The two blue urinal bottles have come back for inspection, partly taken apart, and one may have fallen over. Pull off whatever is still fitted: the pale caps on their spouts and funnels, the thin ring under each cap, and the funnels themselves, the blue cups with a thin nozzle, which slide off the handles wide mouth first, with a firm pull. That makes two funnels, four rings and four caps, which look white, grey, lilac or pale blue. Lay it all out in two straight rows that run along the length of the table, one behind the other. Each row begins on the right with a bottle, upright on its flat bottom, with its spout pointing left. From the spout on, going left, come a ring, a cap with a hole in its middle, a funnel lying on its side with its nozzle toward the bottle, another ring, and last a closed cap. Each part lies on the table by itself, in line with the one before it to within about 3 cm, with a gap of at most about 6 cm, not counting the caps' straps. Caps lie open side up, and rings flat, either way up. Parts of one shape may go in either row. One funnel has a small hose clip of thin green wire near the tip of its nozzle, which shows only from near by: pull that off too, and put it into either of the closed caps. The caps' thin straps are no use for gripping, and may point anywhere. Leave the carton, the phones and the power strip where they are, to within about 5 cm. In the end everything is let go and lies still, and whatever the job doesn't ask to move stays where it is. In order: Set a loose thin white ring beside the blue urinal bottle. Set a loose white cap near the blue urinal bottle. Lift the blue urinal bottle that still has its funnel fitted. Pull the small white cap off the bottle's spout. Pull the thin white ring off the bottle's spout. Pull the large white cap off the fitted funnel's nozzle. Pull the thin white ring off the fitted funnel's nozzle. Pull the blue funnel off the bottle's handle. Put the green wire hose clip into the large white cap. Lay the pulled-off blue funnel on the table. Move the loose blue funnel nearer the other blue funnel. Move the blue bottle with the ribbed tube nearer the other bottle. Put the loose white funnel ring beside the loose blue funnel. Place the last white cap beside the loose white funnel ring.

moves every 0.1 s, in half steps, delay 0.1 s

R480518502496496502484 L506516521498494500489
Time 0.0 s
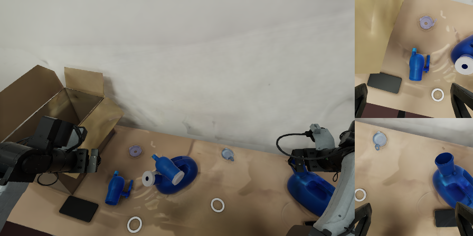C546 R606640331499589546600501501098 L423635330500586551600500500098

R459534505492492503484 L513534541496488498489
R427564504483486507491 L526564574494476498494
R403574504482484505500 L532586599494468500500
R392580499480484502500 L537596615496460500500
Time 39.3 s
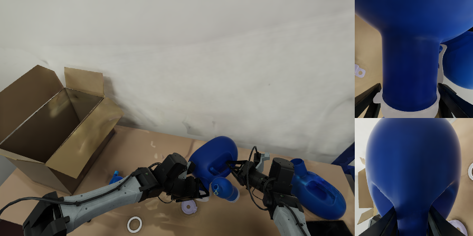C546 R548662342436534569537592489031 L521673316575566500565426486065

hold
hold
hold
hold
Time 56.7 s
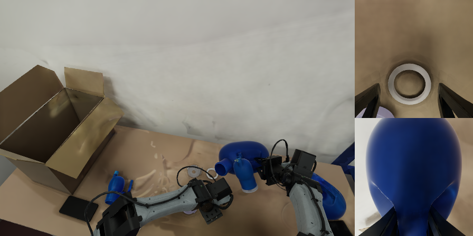C546 R580672350470560574507579439030 L532709316525596514543502410068

L490530499494502506500
L492522497496502506500
L496508498
L498498496
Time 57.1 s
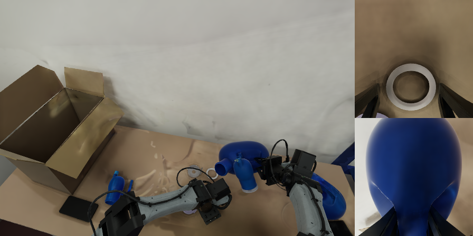C546 R580672350470560574507579439030 L531713316522597511543501409069

L500496498
L500496498
L502494500
L504494500
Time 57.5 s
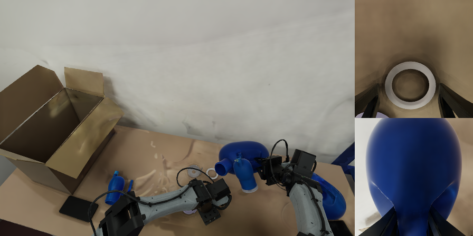C546 R580672350470560574507579439030 L531714316521597510542500409069

L504494500
L504496500
L504496500
L504498500
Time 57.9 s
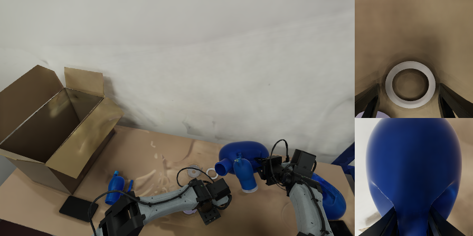C546 R580672350470560574507579439030 L531713316522597511542500409069

L504498500
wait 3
R492498505495498514490 L498474500
R485494513490496527490 L496446498
R461480541499496542490 L498414494502498498500
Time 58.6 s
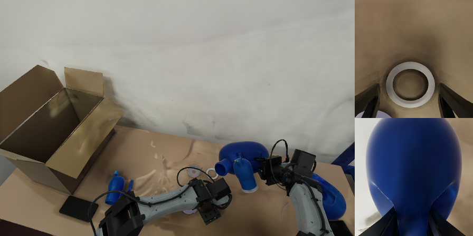C546 R580673351468562572505577436030 L531711316522597511542500409069

R435462565512498553490 L499390490504496496500
R400454574522494558490 L503358482511492493519
R371452580527486558490 L508328473517488487519
R358472567516478557490 L512298475524480476510
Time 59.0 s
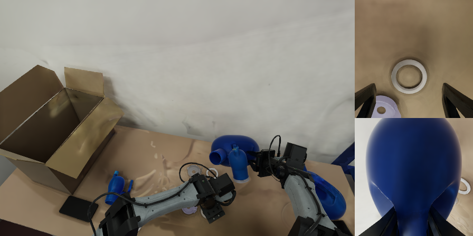C546 R569670361454549574489579440030 L534698315524596513543502410087

R355488555503470558490 L511282483527474464500
R383492539496472550490 L505284510528462450500
R408492525493474540490 L505292535529452438500
R449478514500484526490 L503328560528444430500
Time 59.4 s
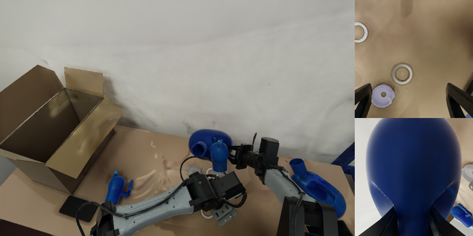C546 R550674367435540565480573435030 L538672311538589526552503414087

R475466512507490517490 L504360577526442424500
R489464509509494511490 L499408584522442425500
R491470507508496507490 L497432592520442423500
R494474506508496505490 L481466591518440425500
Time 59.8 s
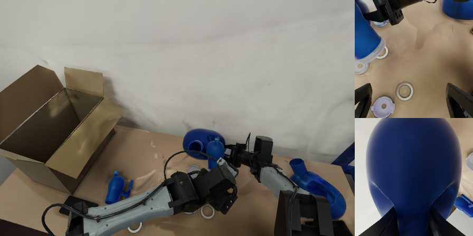C546 R545673368430536562477570432030 L536660320552571547573492432087

R494476506508496505490 L467486584518440425500
R496480504508496505490 L467490564515448435500
R496484502506496502490 L472480550515456443500
R498492500 L489450537514470453500
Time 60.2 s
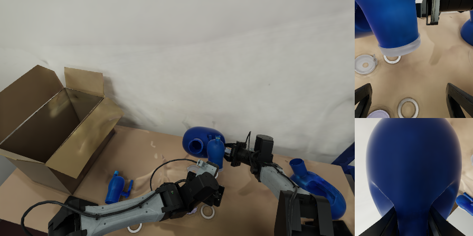C546 R545671369429534561477571434030 L531670328551561560584481448087

L492434527513480461500
L494426522512486469500
L491436515510490477500
L487448513507490483500
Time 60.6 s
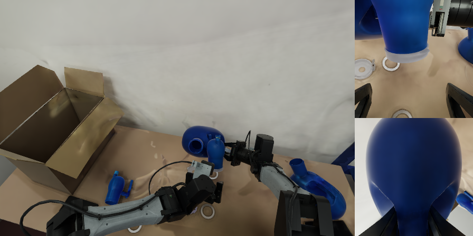C546 R544670369428532561477572434030 L531669330554553566584471454087

L485458511507492487500
L487462509507494489500
L492476505505496492500
L498492504
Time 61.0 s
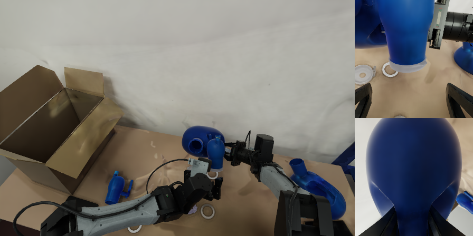C546 R544670369428532561477572434030 L530664332555548569584468456087

L500506500
L500510498
L500510498
L500510498
L500508498
L500508498
L500506500
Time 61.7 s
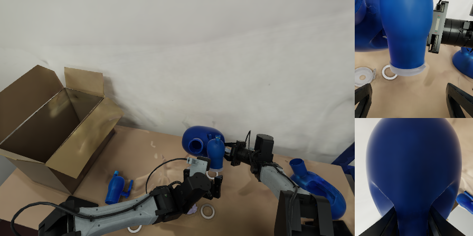C546 R544670369428533561477572434030 L530663332555546570584467456087

L500506498
L500506498
L500506498
L500506500
L500506500
L500506500
L500506498
L502504498
L502504500
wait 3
L513510517
L521516534498498502500
L532520551
L538514557
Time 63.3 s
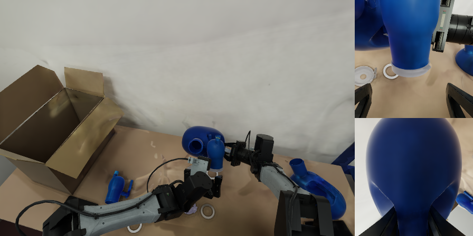C546 R544670369428533561477572434030 L531666335553549569585468458087

L536506549
L533504539
L530500526
L526496520
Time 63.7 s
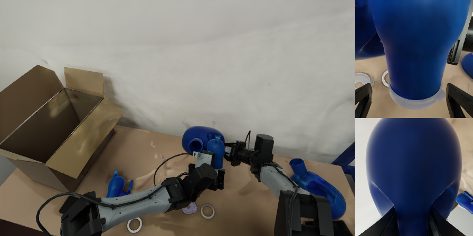C546 R544670369428533561477572434030 L535671342552550570586468459087

L521488514502502498484
L515484511502502496484
L509482509502502498491
L508486507
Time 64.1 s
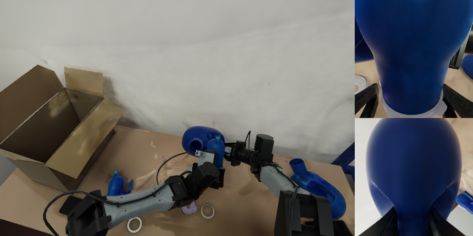C546 R545670369428533561477572434030 L537671344552550569585468459072

L508486507
L508486505
L506490504
L504496502
